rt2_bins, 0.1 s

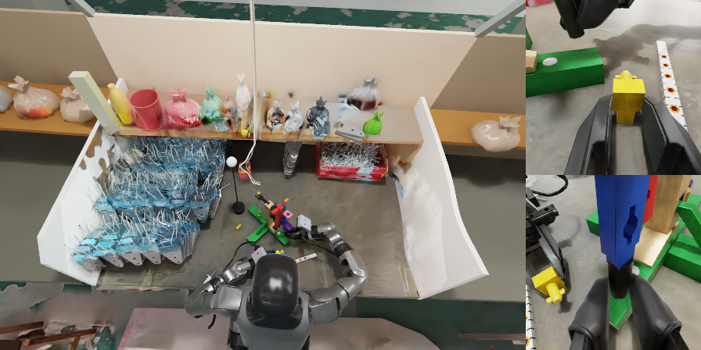R 294 -40 61, -1 93 -38, 99 -4 -13, 15. L 215 -1 27, 50 -83 -26, -86 -52 1, 22. Camera -134 31 1120, 56 4 -83, 7 -100 1

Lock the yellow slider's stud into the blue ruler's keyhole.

0 128 128 128 128 128 128 255 128 128 134 128 128 128 255
